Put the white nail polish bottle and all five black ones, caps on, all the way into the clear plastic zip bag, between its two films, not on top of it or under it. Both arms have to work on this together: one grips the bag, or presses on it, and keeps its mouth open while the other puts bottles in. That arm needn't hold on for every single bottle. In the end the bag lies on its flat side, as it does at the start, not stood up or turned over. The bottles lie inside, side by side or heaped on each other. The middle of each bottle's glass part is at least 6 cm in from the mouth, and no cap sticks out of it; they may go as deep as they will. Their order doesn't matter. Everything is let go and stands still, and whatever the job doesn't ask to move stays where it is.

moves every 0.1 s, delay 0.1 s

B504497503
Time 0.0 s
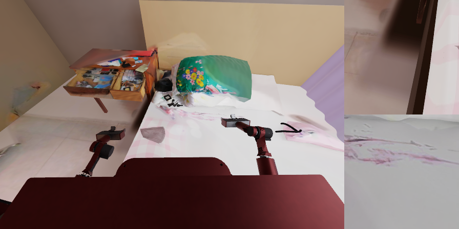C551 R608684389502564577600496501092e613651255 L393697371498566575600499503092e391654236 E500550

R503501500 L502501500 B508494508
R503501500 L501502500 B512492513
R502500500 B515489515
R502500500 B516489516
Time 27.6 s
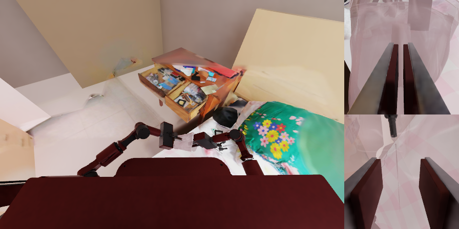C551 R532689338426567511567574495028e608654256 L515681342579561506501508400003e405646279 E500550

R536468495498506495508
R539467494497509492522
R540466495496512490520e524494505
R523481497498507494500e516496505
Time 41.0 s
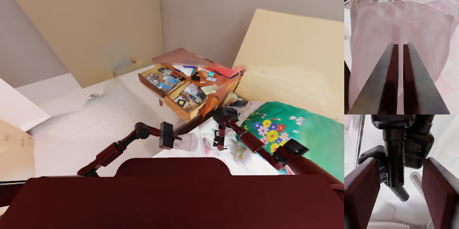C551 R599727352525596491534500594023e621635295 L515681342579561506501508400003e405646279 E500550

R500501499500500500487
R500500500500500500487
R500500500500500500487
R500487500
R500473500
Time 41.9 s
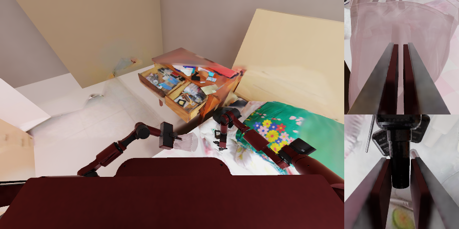C551 R600714352526596491533499594014e626633295 L515681342579561506501508400003e405646279 E500550

hold
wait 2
R484487494499507505490
R468473488498514510490
R465469486497515511490
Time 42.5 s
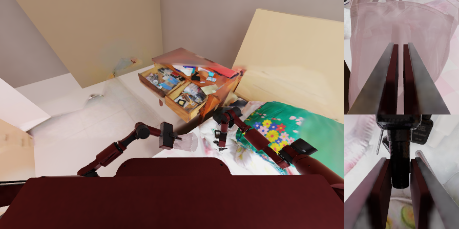C551 R595710350521597488541502591014e626633295 L515681342579561506501508400003e405646279 E500550

R465469487498514511490
R463469486498514511490
R463469486498515511490
R463469486498515511490
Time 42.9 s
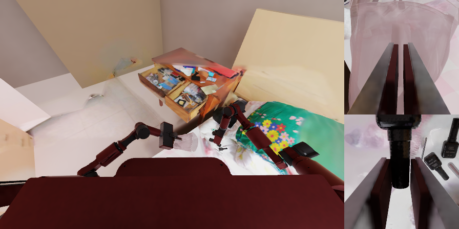C551 R580696344501598482560514579014e624635294 L515681342579561506501508400003e405646279 E500550

R464469486498514511490
R464469487498514511490
R464469487497515511490
R466473488498515511490
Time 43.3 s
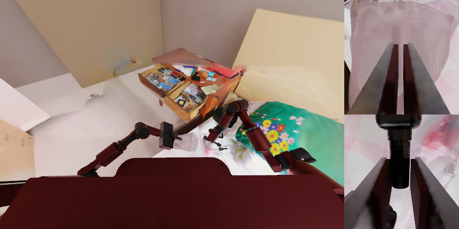C551 R564682338480596481573527563014e620638291 L515681342579561506501508400003e405646279 E500550

R468477489498514511490
R476489493498514511490
R484500498498514511490
R491502499498508506490
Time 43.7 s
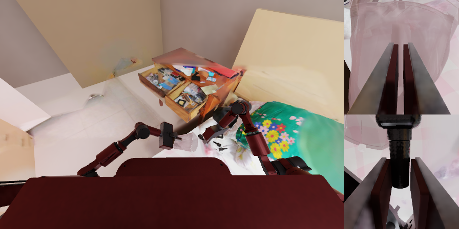C551 R552674334461591485579542544014e615642285 L515681342579561506501508400003e405646279 E500550

R493505500498509506490
R490507502498514510490
R489509501498515511490
R489509501498515511490
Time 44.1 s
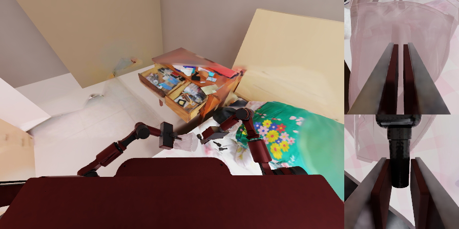C551 R548677335447584490580553528014e615646276 L515681342579561506501508400003e405646279 E500550

R490509501498515511490
R489510501498515511490
R489510501497515511490
R490510500497515510490
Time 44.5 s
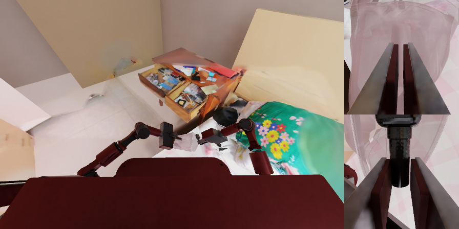C551 R543680336433574502574567509014e613651264 L515681342579561506501508400003e405646279 E500550

R489509501498511508490
R489509500499507506490
R490509501500504503490
R490510501
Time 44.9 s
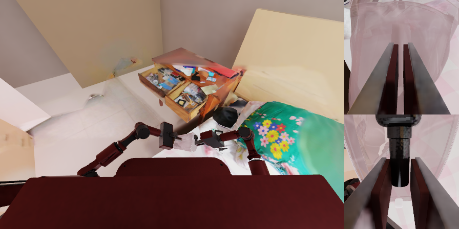C551 R539684336426567511567574496014e609654255 L515681342579561506501508400003e405646279 E500550

R489510501
R489509502
R490509502
R490509501
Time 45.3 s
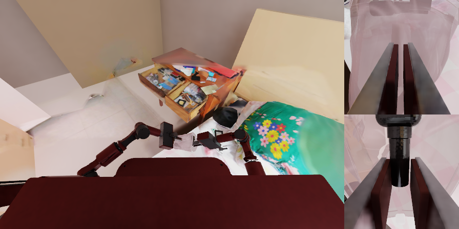C551 R534688337425566511566575495014e606654253 L515681342579561506501508400003e405646279 E500550

R489509501
R490509502
R494505501500500500514
R498501500500500500513
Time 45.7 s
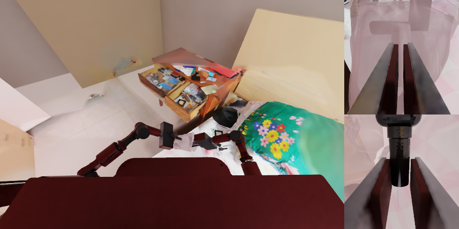C551 R530691337425566511566575495018e603654254 L515681342579561506501508400003e405646279 E500550

hold
hold
hold
hold
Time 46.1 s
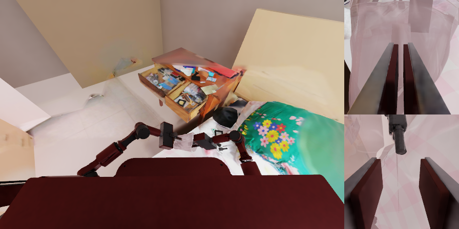C551 R530691337425566511566575495028e603654254 L515681342579561506501508400003e405646279 E500550

R515487498
R530474496500499499500
R538470499501495497508
R538470501502493497508
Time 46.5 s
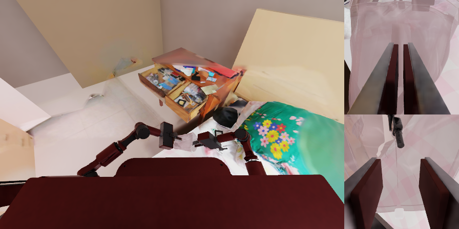C551 R538685336426567509567574497030e608654255 L515681342579561506501508400003e405646279 E500550

R541469504504490495522
R544470506505486493520
R526482506503491496505
R506495502
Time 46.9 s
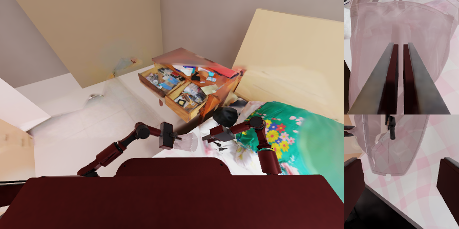C551 R554672338431572502572569511055e619650265 L515681342579561506501508400003e405646279 E500550

hold
hold
hold
R500502500501499499500e501500500
R499506500503496497500e503499503
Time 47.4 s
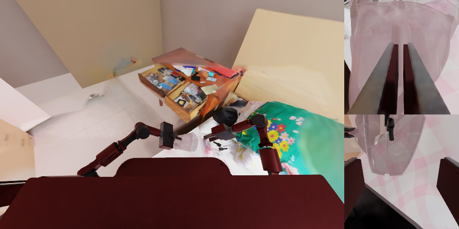C551 R555672339431572502572568513055e621649267 L515681342579561506501508400003e405646279 E500550

R498511501506491494500e505497507
R499517501509486491500e508495510
R501523501511482489500e510494512
R505527502513478488500e512492514
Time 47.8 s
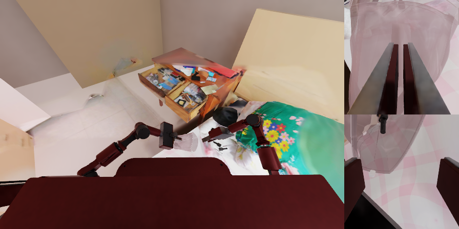C551 R554678338438578498574559533055e623648270 L515681342579561506501508400003e405647278 E500550

R510531503513475486500e515490516
R516535503513474484500e516489518
R523536505513472483500e517488517
R530537505511471483500e518486518
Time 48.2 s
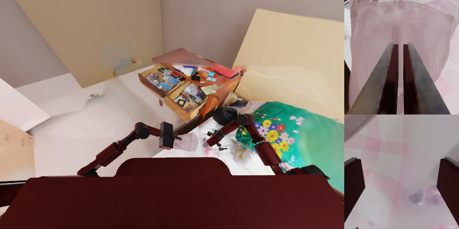C551 R559692339458591496563533570055e630643277 L515681342579561506501508400003e405647278 E500550

R537536507510471483500e519485517
R543533508509471482500e518484516
R549530509507472482500e518484515
R550526508504474483500e517484513
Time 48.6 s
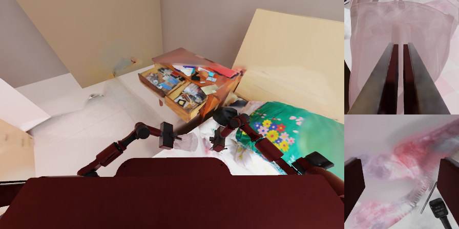C551 R575708342485599497529507595055e637637284 L515681342579561506501508400003e405647278 E500550

R549521509503477485500e515485512
R546517508502480487500e514487509
R539512507501484489500e511489508
R529508506500489492500e507492506
